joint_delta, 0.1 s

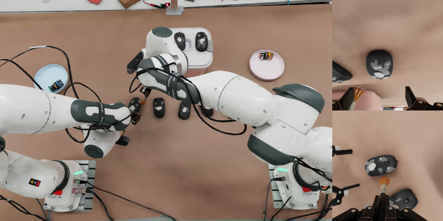R joints 79 48 -32 -76 47 116 -27, 365 140 143, -21 25 -95, 83 -47 -30, 14. L joints -18 1 -32 -161 127 148 21, 306 238 81, 68 -18 -71, 26 97 0, 86. Camera -37 31 1053, 32 2 -95, -1 -100 -3

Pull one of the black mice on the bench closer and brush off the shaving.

R500500500500500500500486 L500621507535543418479501
